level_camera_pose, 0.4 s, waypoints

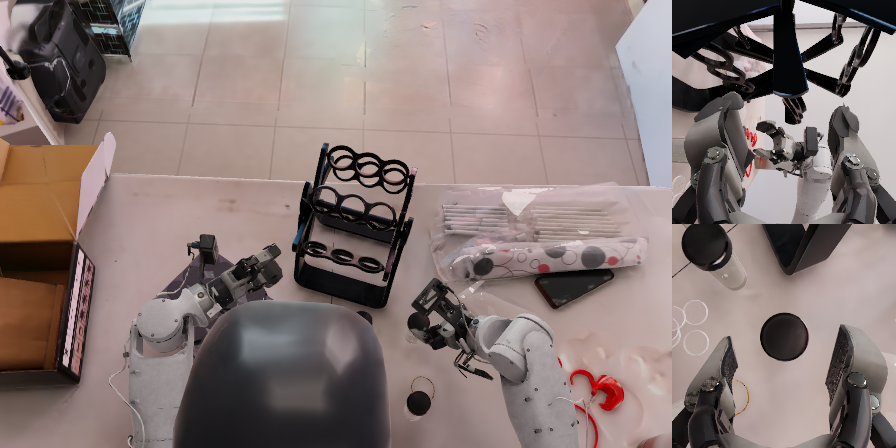R 207 1108 394, -54 71 46, 66 0 76, 72. L -103 1009 482, 79 7 61, 7 -100 2, 60. Camera 1241, 2 87 49, 100 -2 0
R552777348446571546566500576072 L474752370579507561507400502060

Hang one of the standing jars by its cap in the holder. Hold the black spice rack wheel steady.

R552777348446571546565500576072 L477752373580504559501400505060
